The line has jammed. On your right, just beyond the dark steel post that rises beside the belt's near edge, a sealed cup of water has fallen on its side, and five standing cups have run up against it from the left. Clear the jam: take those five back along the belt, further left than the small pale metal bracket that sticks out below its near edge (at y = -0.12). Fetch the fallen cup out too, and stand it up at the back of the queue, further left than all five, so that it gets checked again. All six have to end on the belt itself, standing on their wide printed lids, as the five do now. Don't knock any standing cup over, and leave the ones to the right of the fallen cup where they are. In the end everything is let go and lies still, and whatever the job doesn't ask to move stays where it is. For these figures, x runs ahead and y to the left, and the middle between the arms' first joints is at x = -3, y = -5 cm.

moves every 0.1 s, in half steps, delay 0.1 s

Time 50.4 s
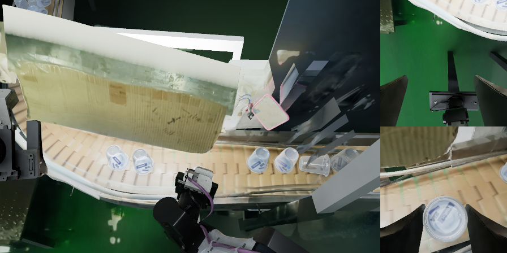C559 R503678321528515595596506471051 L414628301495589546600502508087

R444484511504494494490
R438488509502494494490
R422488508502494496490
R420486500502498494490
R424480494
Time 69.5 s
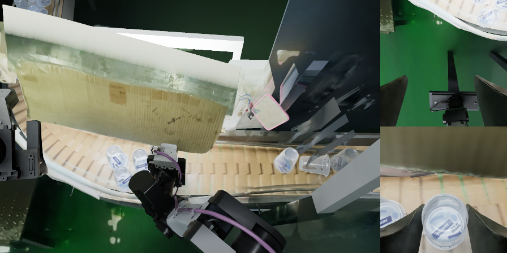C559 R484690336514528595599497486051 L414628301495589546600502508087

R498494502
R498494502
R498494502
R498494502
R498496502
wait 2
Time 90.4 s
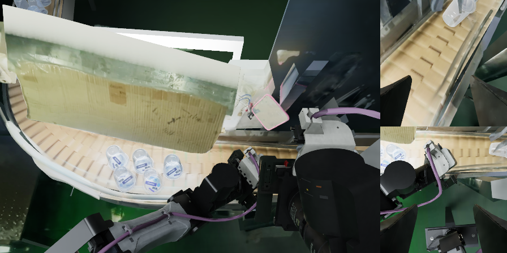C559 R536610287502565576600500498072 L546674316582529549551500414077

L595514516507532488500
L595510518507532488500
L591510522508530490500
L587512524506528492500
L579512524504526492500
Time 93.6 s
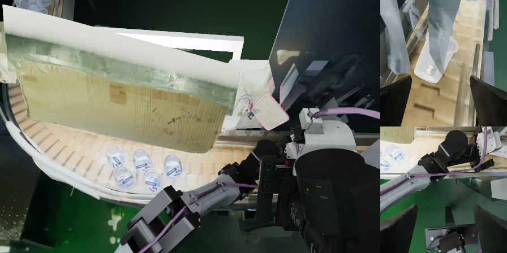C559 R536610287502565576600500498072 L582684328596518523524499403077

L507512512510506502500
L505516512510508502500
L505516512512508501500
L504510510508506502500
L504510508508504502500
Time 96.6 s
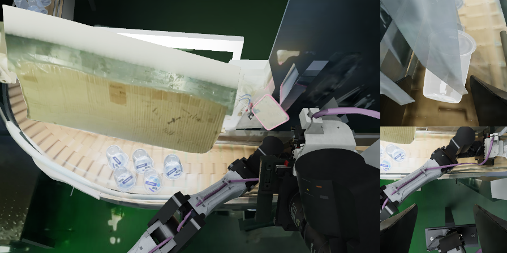C559 R536610287502565576600499498072 L591695336598514513509526404077

L504506494
L504506494
L504504496
L502504496
hold
hold
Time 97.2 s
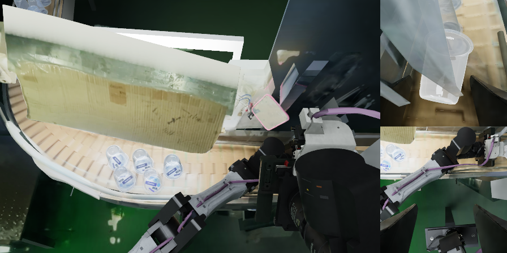C559 R536610287502565576600499498072 L592696335598514513509526404077

hold
hold
L498500502498500500460
L498502502498500500460
L500500500498500500475
L498498502500500498485
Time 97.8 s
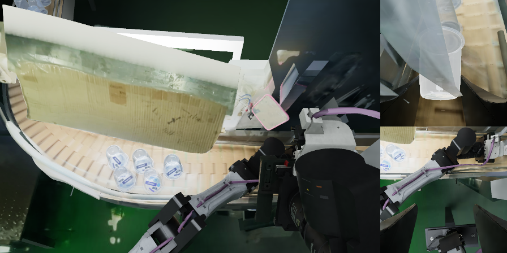C559 R536610287502565576600499498072 L592696335598514513509526404049

L498498502500500498485
L500498500500500500485
L494490496490498498490
L488482495480496499490
L475468483468490497490
L467454474460484496490
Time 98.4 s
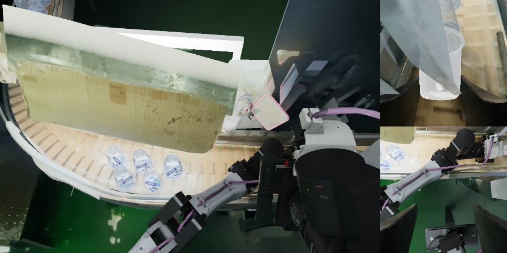C559 R536610287502565576600499498072 L591696334598514513510522403049

L450446464462474496490
L440438461468466493490
L436428461474464495490
L440422455478468493490
L446410450480474491490
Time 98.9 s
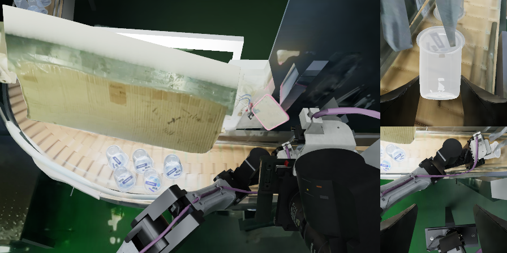C559 R536610287502565576600499498072 L577696328594520529529502404049

L444400465481472489490
L439392479479472487490
L437382487477470485490
L434374493473470483490
L432370495471470481490
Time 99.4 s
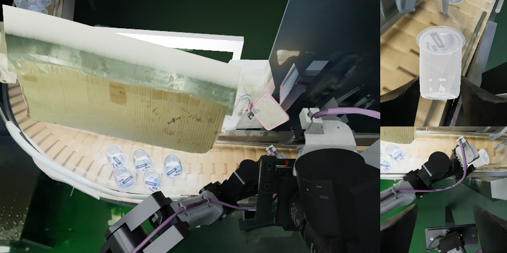C559 R536610287502565576600499498072 L564691319587529539544485412049

L432372495471470479490
L428378501469468477490
L420384508467466477490
L418388508465464478490
L420388506465464476490
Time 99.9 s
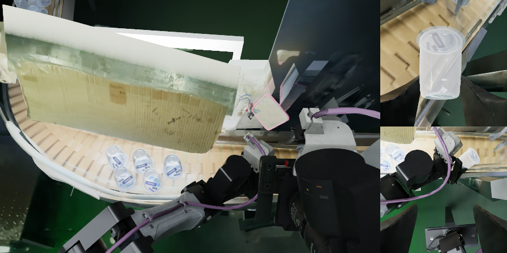C559 R536610287502565576600499498072 L551678316581537546558464427049

L424388502467464474490
L428390497469466473490
L430394495469466473490
L446410498477472477490
L460424502485478479490
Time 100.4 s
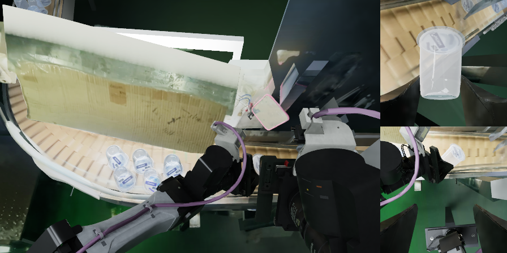C559 R536610287502565576600499498072 L537667314574544551567443452049

L468440501491484484490
L468450499493486488490
L468450501495488488490
L470444503497488488490
L472444503499490488490
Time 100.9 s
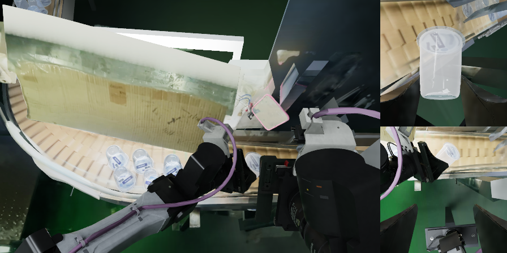C559 R536610287502565576600499498072 L533664314571546553568436464049

L478446501504492490490
L482450501506494492490
L484454503506494492490
L484456503506494492490
L484456503506494494490
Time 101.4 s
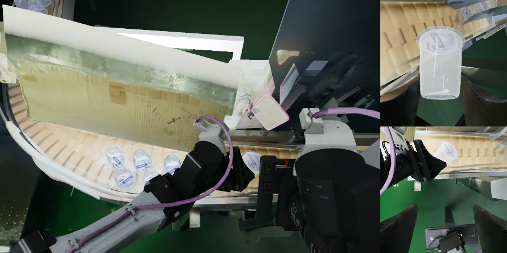C559 R536610287502565576600499498072 L532662314571546553568435466049

L484456503506496494490
L488458505508496494490
L492470504506498496490
L496490502
hold
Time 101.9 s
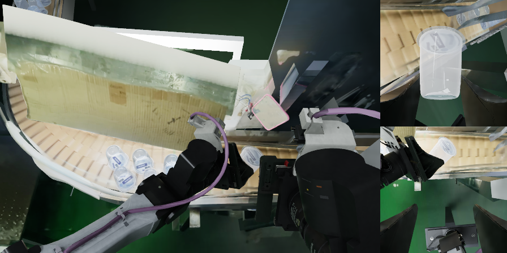C559 R536610287502565576600499498072 L530656314571542556566433466049

L500504500
L500504500
L500504500
L500504500
L500504498
L500504498
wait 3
L477502489496492496490
L453502478492486490490
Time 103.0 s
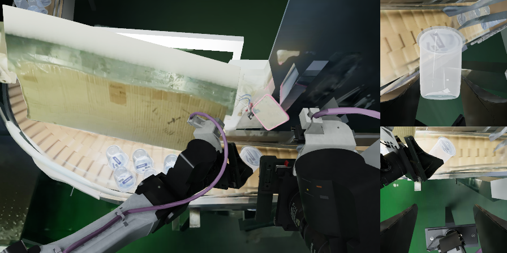C559 R536610287502565576600499498072 L529657314571543556567434466049

L429490481489476484490
L420468492491470476490
L418464500491468474490
L418474500487470475490
L420486502483472477490
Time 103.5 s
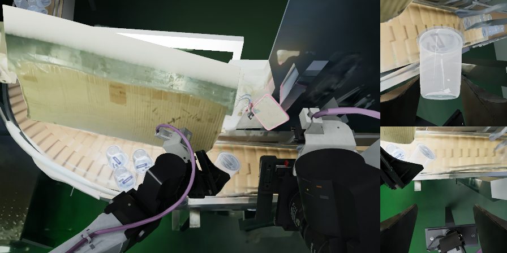C559 R536610287502565576600499498072 L514657310565541563565427480049

L422494502483474477490
L424498502481476477490
L424502498479478477490
L426504495477480475490
L428506493477482475490
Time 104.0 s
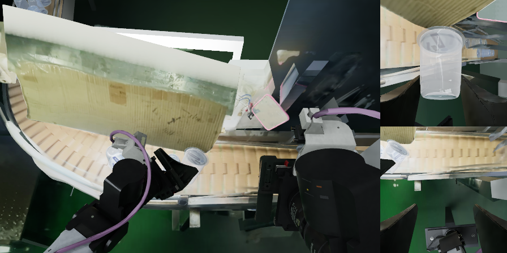C559 R536610287502565576600499498072 L494656312556540572558418501049

L432508493477482475490
L434510493475484475490
L434510493475484473490
L434510493477484471490
L436508491477484469490
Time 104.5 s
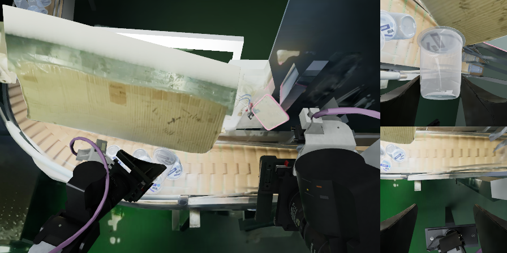C559 R536610287502565576600499498072 L476659313547544576544413522049

L437510489476486467490
L440510491476486465490
L441510489478486463490
L442512491478486461490
L442514491480484461490
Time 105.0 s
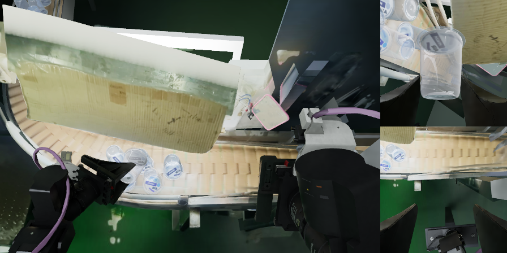C559 R536610287502565576600499498072 L458661314541545579523411539049

L444520495480484461490
L446526496480484459490
L444530503480484459490
L444536507478484457490
L445534513478484457490
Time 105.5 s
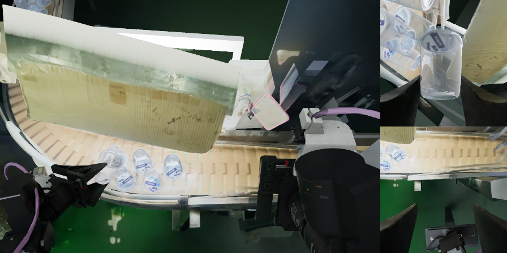C559 R536610287502565576600499498072 L441666315534546582496414550049

L445528519480482459490
L445514531480482461490
L444496545482482465490
L460478546491490474490
L460482550487488475490
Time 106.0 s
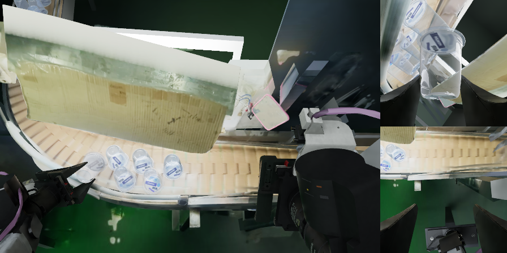C559 R536610287502565576600499498072 L427673319530552580470425559049

L460500548477486469490
L458512554466482468490
L459512558465482470490
L463506562463482476490
L467506562463480480490
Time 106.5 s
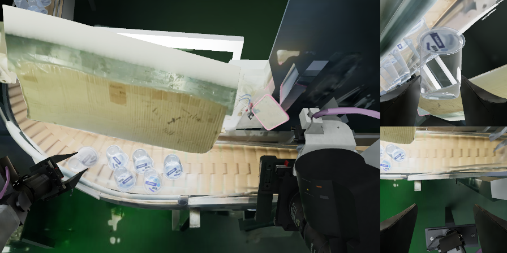C559 R536610287502565576600499498072 L419676327531564571452446569049

L477508555461482482490
L484510551459484484490
L496512546457486486490
L502512544457488490490
L504514538456488494490
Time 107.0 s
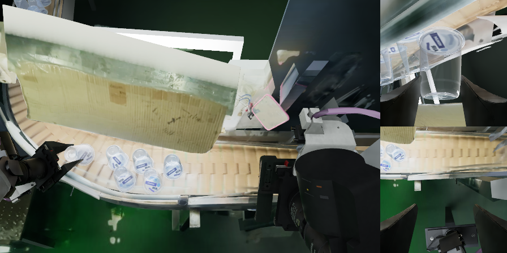C559 R536610287502565576600499498072 L415679333531580551440475576049

L504518534456488496490
L501522526456488498490
L499528520458490500490
L497534516466492502490
L497536514476494503490
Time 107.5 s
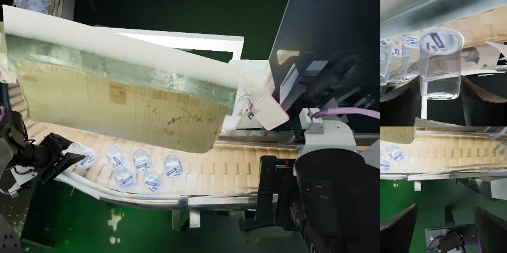C559 R536610287502565576600499498072 L415682335530592526435499576049

L499534512482496501490
L502526508486498499490
L504524510490498498490
L507522512492500496490
L507524512492500496490
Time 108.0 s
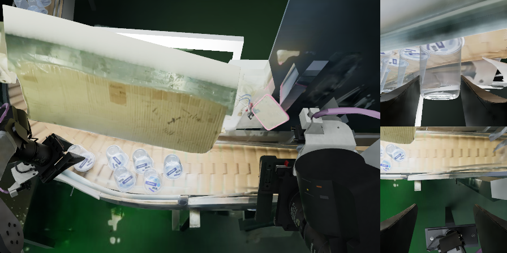C559 R536610287502565576600499498072 L413686336527594519433504574049

L505528512494500496490
L504524510494500496490
L506520508494500496490
L508516508494500496490
L508514508496500496490
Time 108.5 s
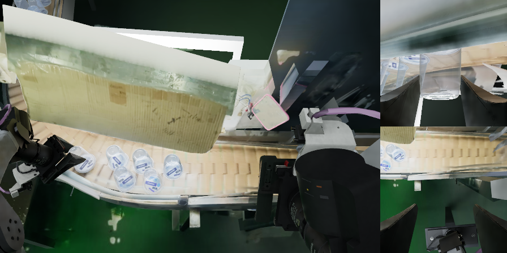C559 R536610287502565576600499498072 L413688335527595517433506574049

L508514508
L508514508496500496490
L508510508
L508504508
L506498506
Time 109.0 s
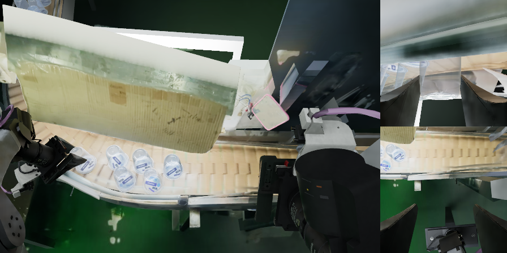C559 R536610287502565576600499498072 L413690336528595516433507574049

L504498504
hold
hold
hold
hold
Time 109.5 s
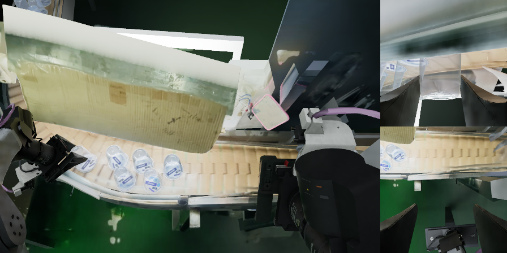C559 R536610287502565576600499498072 L413690337528595516433507574049

L502500500500500498524
L502500500500500498524
L500500500500500498518
L498504496
L498506496
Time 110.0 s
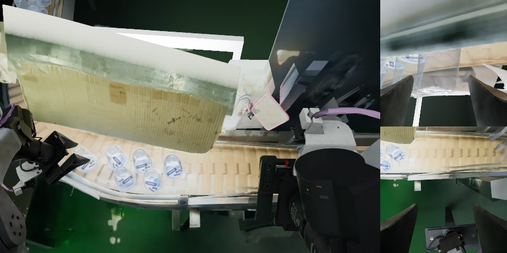C559 R536610287502565576600499498072 L414689337529594517433507574072

L498506496
L492488490
L485470487500500502500
L471438479504500504500
L457410472510498508500
L448392454512498507500
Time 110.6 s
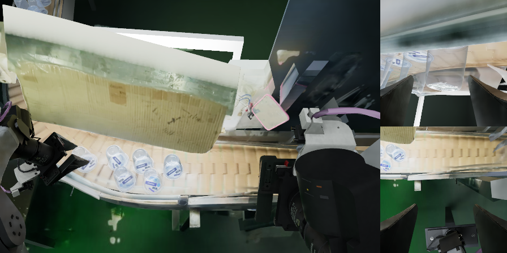C559 R536610287502565576600499498072 L413687334531594512433512573072

L451382442514502509500
L463396440512504507500
L471414441510506508500
L480432449508506506500
L482440459508506506500
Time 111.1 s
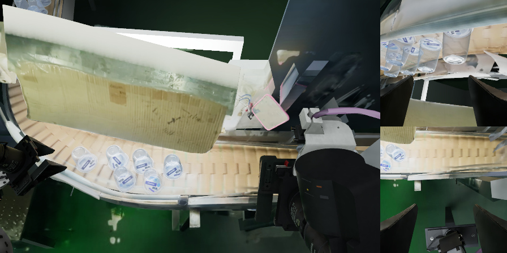C559 R536610287502565576600499498072 L406671323531594513432513572072

L487454475510504508500
L489464486510504508500
L494472492508502508500
L494474492508502506500
L494474492508502506500
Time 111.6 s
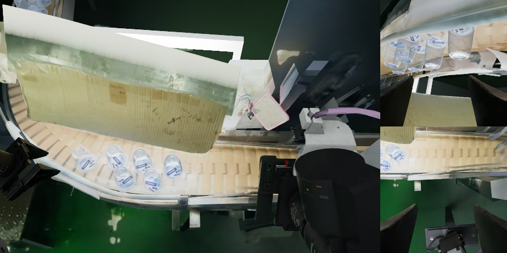C559 R536610287502565576600499498072 L405667319531594513433512574072

L494474492508500506500
L494478494506500506500
L498486496
hold
hold
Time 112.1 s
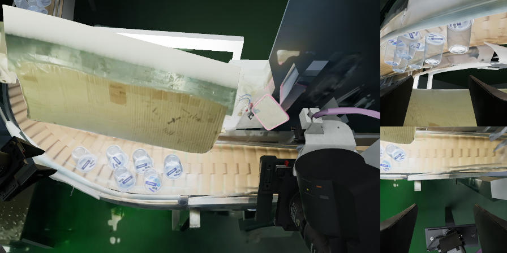C559 R536610287502565576600499498072 L405664319529594516433508574072

hold
hold
hold
hold
hold
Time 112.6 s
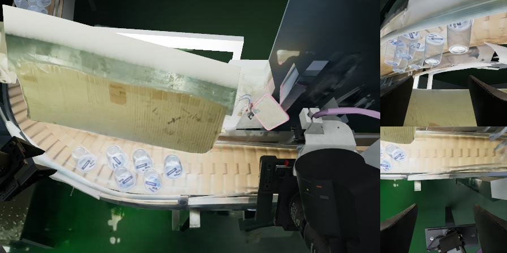C559 R536610287502565576600499498072 L405664319529594516433508574072

hold
hold
hold
hold
hold
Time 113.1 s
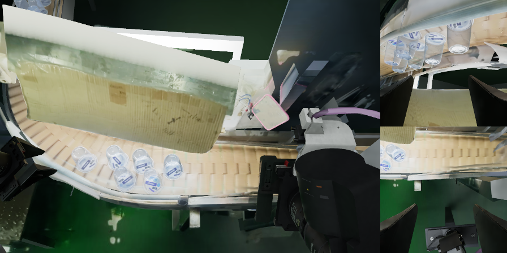C559 R536610287502565576600499498072 L405664319529594516433508574072

hold
hold
hold
hold
hold
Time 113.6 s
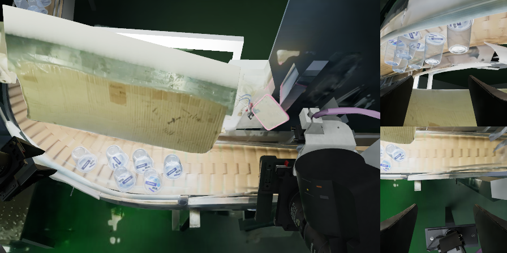C559 R536610287502565576600499498072 L405664319529594516433508574072

done
